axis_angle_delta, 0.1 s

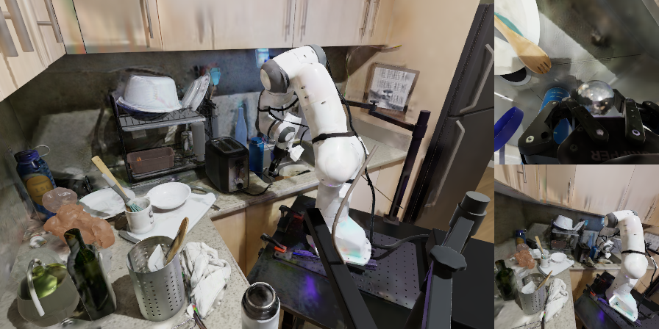R 363 -376 143, 26 2 -97, -4 100 1, 62. Camera -67 775 818, 40 -79 -46, -89 -45 0

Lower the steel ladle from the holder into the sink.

position: -2.9 0.0 -3.7; rotation: 0.37 0.92 -0.14 9.9; gripper: 2.2
